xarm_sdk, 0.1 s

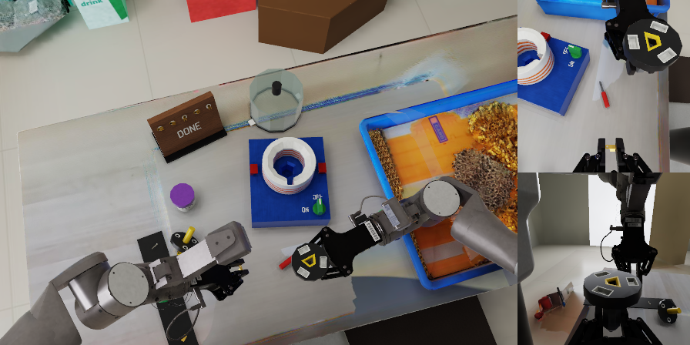R 271 -95 165, -15 99 1, 99 15 1, 20. L 306 13 156, 3 -67 -75, -100 -8 3, 12. Camera 160 26 985, 34 -11 -93, -31 -95 0
right.set_servo_cartesian([271.3, -95.2, 165.5, 47.1, -89.5, -128.3])
right.set_gripper_position(241)
left.set_servo_cartesian([306.1, 12.8, 156.4, 177.4, -41.8, -83.9])
left.set_gripper_position(147)

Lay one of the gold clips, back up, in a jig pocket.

right.set_servo_cartesian([271.3, -95.0, 165.7, 51.7, -89.6, -133.0])
right.set_gripper_position(0)
left.set_servo_cartesian([304.6, 2.2, 179.0, 177.4, -49.4, -88.4])
left.set_gripper_position(55)
